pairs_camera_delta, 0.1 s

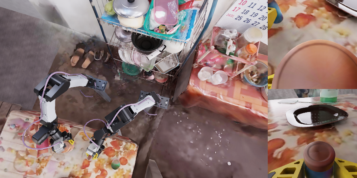R -270 429 959, -46 89 -8, -89 -45 8, 32. L -426 363 951, 35 82 46, -82 50 -27, 68. Camera 868, 0 -24 -97

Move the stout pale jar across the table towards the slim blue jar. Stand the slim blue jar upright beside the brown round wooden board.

R: position x=+3 y=+3 z=+3 rotation rx=-1.5 ry=-1.6 rz=+0.4 grip=-32 | L: position x=+15 y=-7 z=+20 rotation rx=+1.5 ry=+2.6 rz=-2.6 grip=-41
